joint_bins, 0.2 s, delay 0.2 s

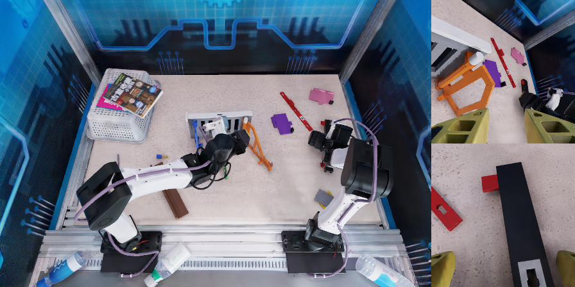R joints -19 103 37 25 -2 3, 394 -429 30, 72 -20 -66, -32 -94 -6, 79. L joints -57 92 55 17 -22 -59, 308 -65 215, 78 -53 -34, -14 -67 73, 27. Camera -151 12 970, 49 1 -87, 0 -100 -1

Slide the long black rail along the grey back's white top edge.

129 135 134 128 131 130 219 128 128 128 128 128 128 74
